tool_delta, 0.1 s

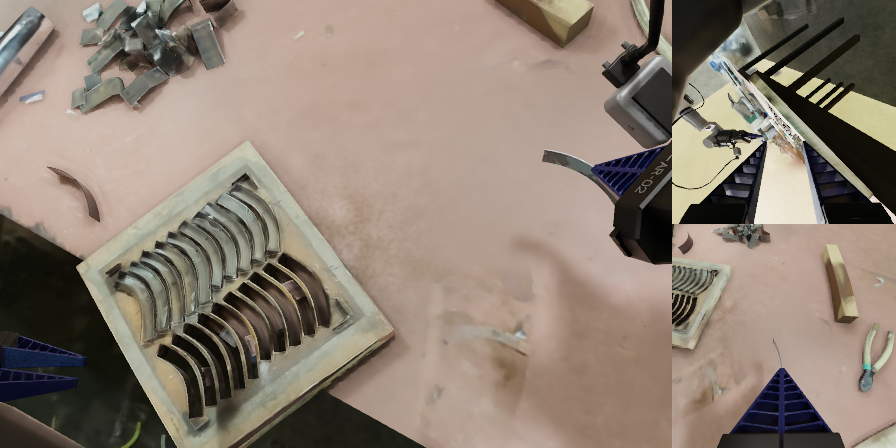R 103 574 234, -51 70 49, 69 0 72, 2. L -390 648 97, 91 41 -6, -31 77 55, 45. Camera 698, -19 93 33, 98 20 0

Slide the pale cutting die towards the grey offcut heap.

R500500500500500500498 L507507503504475476500
